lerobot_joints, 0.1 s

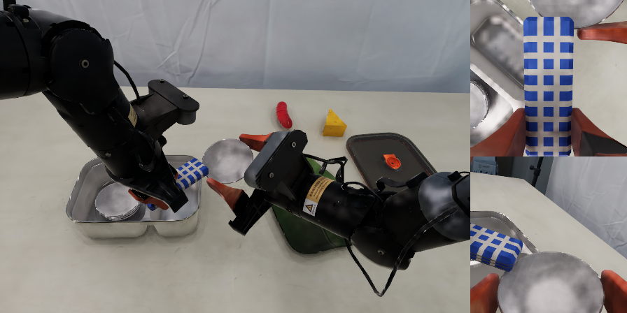R joints 35 104 -30 -19 -59 -10, 318 -6 150, 63 75 -20, 77 -56 31, 77. L joints -37 89 -64 -5 57 12, 262 92 151, 16 -17 -97, -71 -70 1, 33. Camera -7 -6 485, 71 -1 -70, 1 -100 2
{"right_j1.pos": 34.5, "right_j2.pos": 104.3, "right_j3.pos": -30.2, "right_j4.pos": -18.9, "right_j5.pos": -59.3, "right_j6.pos": -9.6, "right_grip.pos": 78, "left_j1.pos": -36.9, "left_j2.pos": 89.5, "left_j3.pos": -64.3, "left_j4.pos": -4.7, "left_j5.pos": 56.6, "left_j6.pos": 12.4, "left_grip.pos": 34}

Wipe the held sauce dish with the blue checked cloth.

{"right_j1.pos": 34.6, "right_j2.pos": 104.1, "right_j3.pos": -30.2, "right_j4.pos": -18.8, "right_j5.pos": -59.4, "right_j6.pos": -9.8, "right_grip.pos": 65, "left_j1.pos": -36.4, "left_j2.pos": 91.6, "left_j3.pos": -66.5, "left_j4.pos": -4.8, "left_j5.pos": 56.2, "left_j6.pos": 13.1, "left_grip.pos": 20}
